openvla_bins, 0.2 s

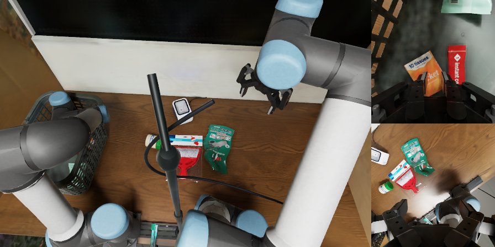R 204 -61 651, -1 55 83, 72 58 -37, 85. L -519 79 1158, 2 64 77, -95 26 -19, 24. Camera 1081, 1 -55 -83

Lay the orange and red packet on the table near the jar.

128 128 128 128 128 128 255 128 122 120 128 128 128 83
